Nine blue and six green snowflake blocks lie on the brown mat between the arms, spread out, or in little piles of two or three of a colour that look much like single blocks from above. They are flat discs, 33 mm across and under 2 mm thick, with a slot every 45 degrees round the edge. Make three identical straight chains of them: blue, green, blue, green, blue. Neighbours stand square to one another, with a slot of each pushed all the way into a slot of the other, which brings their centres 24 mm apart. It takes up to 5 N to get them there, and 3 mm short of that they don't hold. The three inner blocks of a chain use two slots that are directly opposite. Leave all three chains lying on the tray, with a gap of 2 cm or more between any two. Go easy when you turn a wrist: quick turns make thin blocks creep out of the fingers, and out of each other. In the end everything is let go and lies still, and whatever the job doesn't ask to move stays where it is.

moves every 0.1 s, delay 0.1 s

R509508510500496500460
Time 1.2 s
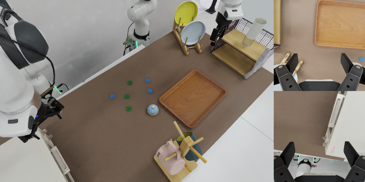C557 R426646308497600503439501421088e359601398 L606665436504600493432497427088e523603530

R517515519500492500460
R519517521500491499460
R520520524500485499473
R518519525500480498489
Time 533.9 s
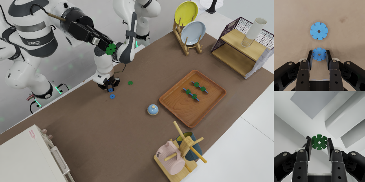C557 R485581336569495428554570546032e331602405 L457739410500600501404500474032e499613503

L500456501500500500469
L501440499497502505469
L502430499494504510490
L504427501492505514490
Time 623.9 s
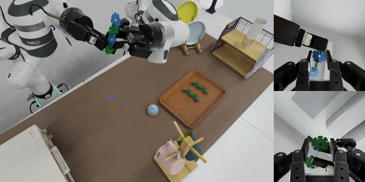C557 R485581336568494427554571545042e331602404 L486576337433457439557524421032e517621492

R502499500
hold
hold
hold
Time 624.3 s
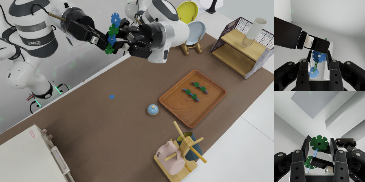C557 R486581336569494427554571546042e332602404 L486576337433457439557524421032e517621492

R499500501500500500460
R499500501500500500460
R499500501500500500460
R499500501500500500468
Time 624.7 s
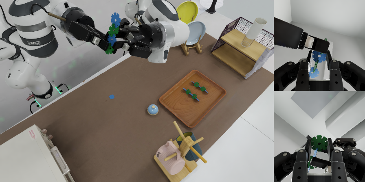C557 R486581336569494428554571546032e332602404 L486576337433457439557524421032e517621492

R499500501500500500468 L500500499500500499514
R499500501500500500468 L500500499500500499510
L500500499500500500510
hold
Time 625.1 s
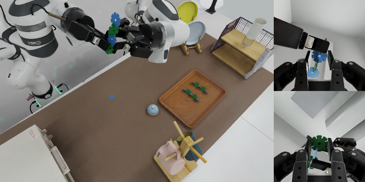C557 R486581336569494428554571546032e332602404 L486576337433457439557524421041e517621492

hold
hold
L510506509500499498500
L519513518499499496500
L528519528499499494500
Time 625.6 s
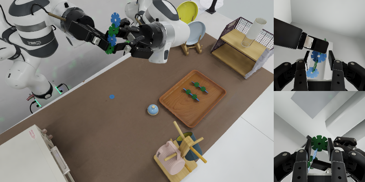C557 R486581336569494428554571546032e332602404 L486576336433457439557523421042e518621492

L524519528499499494500
L520525533500499490500
L514531537499498485500
L511536539499498482500
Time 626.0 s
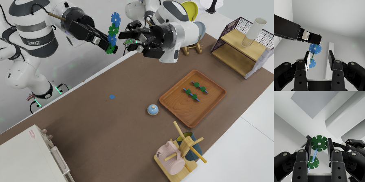C557 R486581336569494428554571546032e332602404 L494581341430460441557519420042e521618496

L508542541498499480500
L504546541498499480500
L501545538497499481500
R499501500501500499490 L495547536497500481500
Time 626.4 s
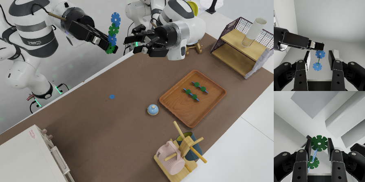C557 R486581336569494428554571546032e332602404 L497591348424472441559507420042e521613503

R499501500503500498490 L491548535496500480500
R499501500503500497490 L490544533496501481500
R499501499505500495490 L488544532495501481500
R499501499507500494490 L486545531495502480500
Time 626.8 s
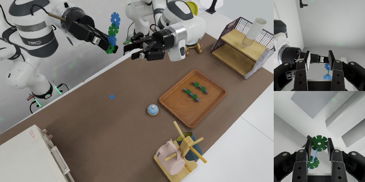C557 R486581336569494428555569547032e332602404 L494604354419485443558494419042e521610507

R499501499507500493490 L487541529495502482500
R499502499508499492490 L486542529495503481500
R499502499510499490490 L484543528495503480500
R499502499509499491490 L484539527495503482500
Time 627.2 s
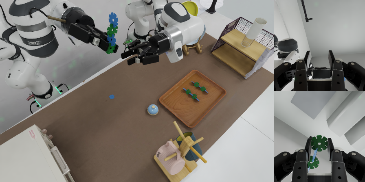C557 R486581336569495428560561552032e332602404 L490616358416498446553481417042e519609510

R499502499510499490490 L481540527495504482500
R499501499511499488490 L480542527494504480500
R499501499510500489490 L483537525495504482500
R499501499513499486490 L483539525494504481500
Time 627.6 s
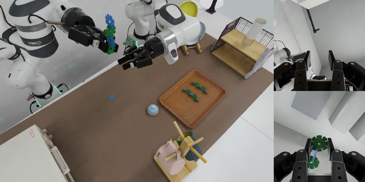C557 R486581336569495428565548559032e332602404 L485627362414512451544469416042e518608511

R499501499516499483490 L484541525494504480500
R499501499515499484490 L486536523494504483500
R498501499517500483490 L485538525494505482500
R498500499518500481490 L485541527494506480500
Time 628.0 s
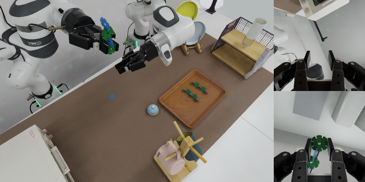C557 R486581336570495428570528566032e332602403 L481638366414524455533459415042e517608512

R498500499516500484490 L487535525495505483500
R498500499517499482490 L486537526495506482500
R497500498519499481490 L486540528494507480500
R497499498516500483490 L489534525495506483500
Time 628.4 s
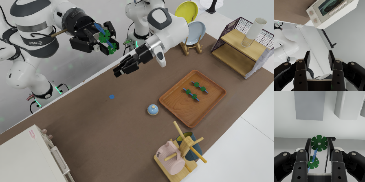C557 R486581336570496428572503570032e332602403 L477648369416537460519451415042e516607513

R497499498517500482490 L488536527495507482500
R497498499518500480490 L488539529494508481500
R497499499515500484490 L491533527495507484500
R497499499516499482490 L490535528495508483500
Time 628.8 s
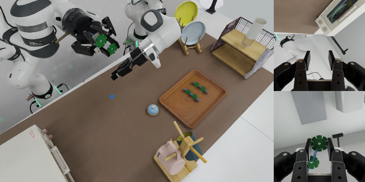C557 R486581336570496428569476568032e332602402 L473659373421550465504446416042e514607514

R496499499519499480490 L490539530495510480500
R496498499515500483490 L493532527496508483500
R496498499517500482490 L491534529496509483500
R497499499519499480490 L491537531496511481500
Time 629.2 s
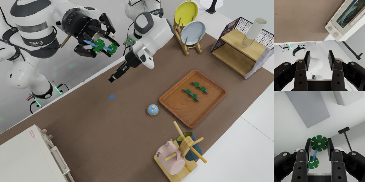C557 R486581336570496429562453563032e332602402 L470668377427561470488445418042e512606514

R497499499515499484490 L494531528496509484500
R497499499517499483490 L493534529496510483500
R496499499519499480490 L493537531496512481500
R496499499515500484490 L496530528497510485500
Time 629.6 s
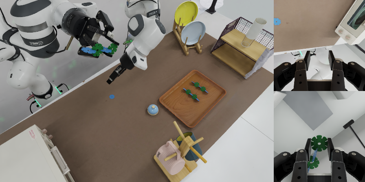C557 R486581336570496429550432554032e332602401 L467678381435572475471446421042e511606515

R496499499517500482490 L495533528498511484500
R497499499519500480490 L496537529498512481500
R497500499523499476490 L495544530498515478500
R497500499524499475490 L493548529499516477500
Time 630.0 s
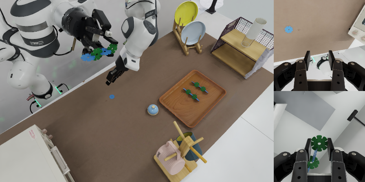C557 R486581336570496429534415539032e332603400 L465687386446582481453452426042e509606515

R496500499525499474490 L492549527500516478500
R496499499525499474490 L494551524501515478500
R496499500525499473490 L495552521502515479500
R496499500525499473490 L496552519503515479500
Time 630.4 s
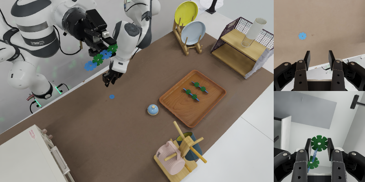C557 R486581335570495429509402515032e332603400 L462700392464593488432465435042e507607513

R496500500525499473490 L496552516504516479500
R496500500525498474490 L497550514504516479500
R496501499525498474490 L497549510505516479500
R495501499525498474490 L498547509506516479500
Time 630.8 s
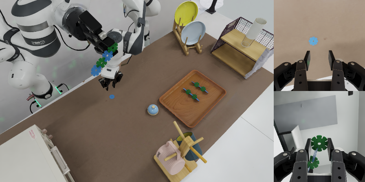C557 R487581336570495429482402489032e331603399 L461715396484599495417484447042e505610507

R495500499518499481490 L500534507506511485500
R495500500516500484490 L502531505504507491500
R496501500514500485490 L505528504503503496500
R496501500514500486490 L508527505502502497500
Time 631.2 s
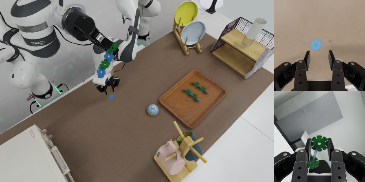C557 R486581335571494429463412470032e331603398 L459725397498600499410498456042e503615500

R496502500512500488490 L507524505
R496502500510500490490 L504521506
R496502500509500492490 L503519507
R496502500507500493490 L503516507
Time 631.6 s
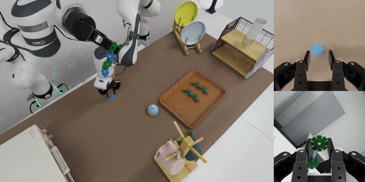C557 R487581335570494429453421460032e331603397 L459732396498600500410499457042e502617497

R495502500506500494490 L504515508
R495502500506500495490 L504514508
R495502500504500496490 L505514508
R495502500503501498490 L505514509
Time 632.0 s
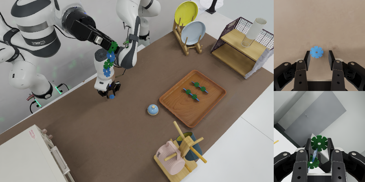C557 R487581335571494429449426455032e331603397 L459735396498600500410499457042e502618495

R496502500 L505512509
R496502500 L504509509
R496503500 L504506509
R496503500 L505505510
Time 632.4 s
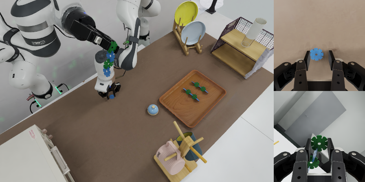C557 R486581335570494429448427455032e331603397 L459737396498600500410499457042e502619494

R497503500 L505504509
R497504500 L505504509
R498503500 L504504509
R499502500 L503502508
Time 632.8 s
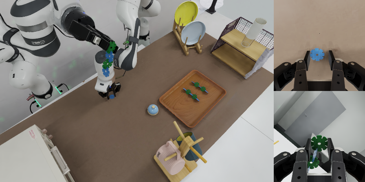C557 R486581335570494429447428455032e330603397 L460738397499600500410499457042e502619494

L503499506
L503496504
L503495502
L502495501
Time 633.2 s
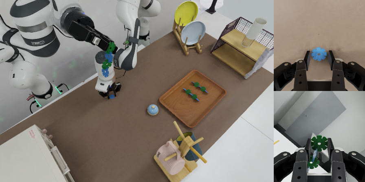C557 R485581335570494429447428455032e330603397 L460739398500600501410500457042e502618495

L501497501
hold
hold
hold
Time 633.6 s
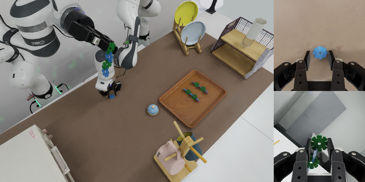C557 R485581335570494429447428454032e330603397 L461738398500600500410500457042e502618496

hold
hold
hold
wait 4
L499502499
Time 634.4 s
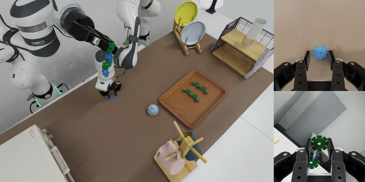C557 R485581335570495429448428454032e330603397 L461738398500600500410500457042e502618496

L499504499
L499505499
L499506499
L498506499
L498506499
L498506498
L498506498
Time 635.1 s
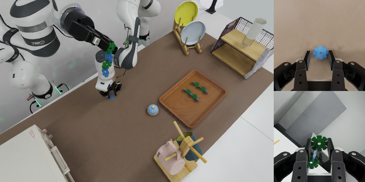C557 R485581335570495429448428454032e330603397 L461738399500600501410500457042e502618495

L498506498
L498506497
L498505497
L498504497
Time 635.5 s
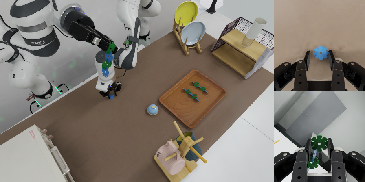C557 R485581335570495429448428454032e330603397 L461739399500600501410501457042e502618495

L498504497
L498503496
L498503496
L499502497
L499502498
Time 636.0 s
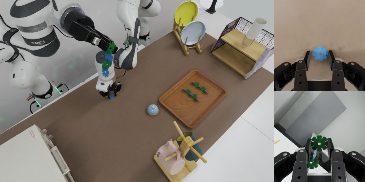C557 R485581335570495429448428454032e330603397 L460740399500600501410500457042e502618495

L499502498
L499502498
L499502499
L499502499
L499502499
L499502499
L499502499
L500502499
L500502500
L500502500
L500502500
L500502500501500500495
L500502500501500500495
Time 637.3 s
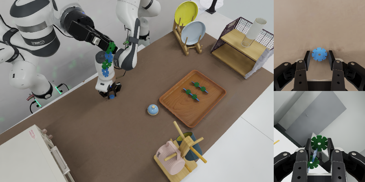C557 R485581335570494429448428454032e330603397 L460740398500600500410500457042e502618495

L500502501501500500491
L500503502501500500495
L500503502
L500503502
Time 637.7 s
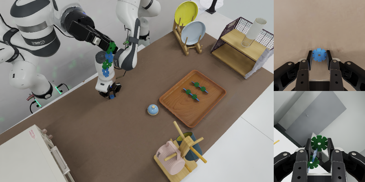C557 R485581335570494429448428454032e330603397 L460739397500600500410500457033e502619495

L500503502
L500503502
L500503502
L500503502
L500503502
L500503502
L500503502
L500503502
L500503502
L500503502
L500503502
L500503502
L500503502
L500497502501500500468
L500491502501500500468
L500475502501500500469
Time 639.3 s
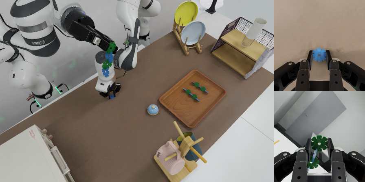C557 R485581335570494429448428454032e330603397 L460739397500600500410500457032e502619495

L500460503501500500469
L500444502497502503469
L500432503493505505490
L502426507490507508490
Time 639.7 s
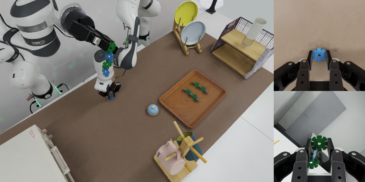C557 R485581335570494429448428454032e330603397 L460734395500600498409499458032e502617496

L505424511488509509490
L510428512487509510490
L513431513486509510490
L514434512486509509490
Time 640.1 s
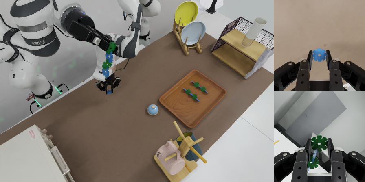C557 R485581335570494429448428454032e330603397 L460716392492599487407488465032e504611505

L515436511486509509490
L515437509486509509490
L515438507485509509490
L517439505485509508490
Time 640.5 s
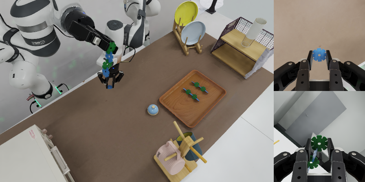C557 R485581335570494429448428454032e330603397 L463700390481595475406475476032e505606516

L517440504484508508490
L518440503484508508490
L519440502484508508490
L520441502483508507490
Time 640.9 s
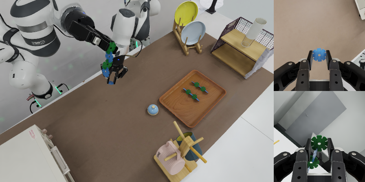C557 R485581335570494429448428454032e330603397 L467685386471588463407464487032e506604523

L520440501483508507490
L518440501483508507490
L517440500482508508490
L516438499482508508490
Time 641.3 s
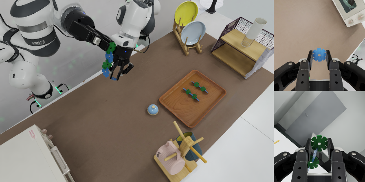C557 R485581335570494429448428454032e330603397 L473671382462580453410457500032e507602528

L516437498481508508490
L515436498481508508490
L514436498481508508490
L512436500482508508490
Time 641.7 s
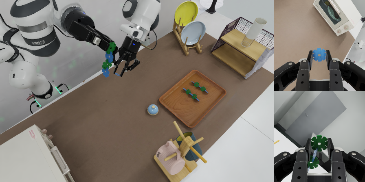C557 R485581335570494429448428454032e330603397 L479658378454568443413452512032e508602531

L511435501482508508490
L511434502481508508490
L511433502480508509490
L511433503480508509490
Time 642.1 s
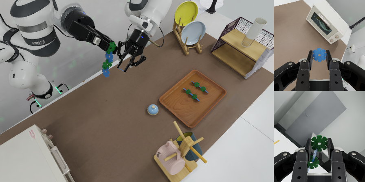C557 R485581335570494429448428454032e330603397 L485645374447556436418449524032e509602531

L511433503480508508490
L511433503479508508490
L512432502479507508490
L512433502478507509490
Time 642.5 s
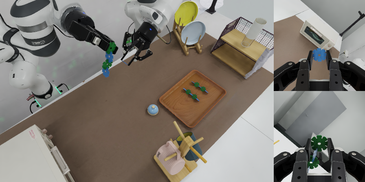C557 R485581335570494429448428454032e330603397 L490631371440541432423448537032e511602531

L513433501478506509490
L513433499478506509490
L514434498478505508490
L514433497478505508490
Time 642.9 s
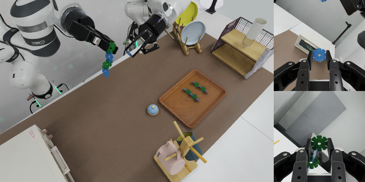C557 R485581335570494429448428454032e330603397 L495617369434525429429450549032e512602530

L514433496477505509490
L514432496477504509490
L514432496476504509490
L513431495476503509490
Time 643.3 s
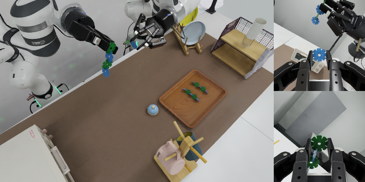C557 R485581335570494429448428454032e330603397 L500605366431508428434453559032e514603527

L512430495476503509490
L509430492476502509490
L507430490476502509490
L501433486476501509490
